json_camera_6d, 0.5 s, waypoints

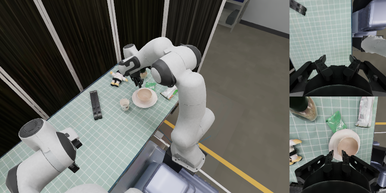R -51 -88 1228, 15 69 71, 72 42 -56, 30. L -334 297 728, 1 63 78, 74 52 -43, 85. Camera 1049, 0 -60 -80
{"right": {"position": [-0.051, -0.088, 1.228], "rotation": [0.680, -0.594, 0.430, 0.717, 0.416, -0.560], "gripper": 0.030}, "left": {"position": [-0.334, 0.297, 0.728], "rotation": [0.677, -0.575, 0.459, 0.736, 0.525, -0.428], "gripper": 0.085}}

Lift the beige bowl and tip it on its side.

{"right": {"position": [-0.042, -0.047, 1.267], "rotation": [0.679, -0.594, 0.432, 0.719, 0.416, -0.557], "gripper": 0.030}, "left": {"position": [-0.334, 0.297, 0.728], "rotation": [0.677, -0.575, 0.459, 0.736, 0.525, -0.428], "gripper": 0.085}}
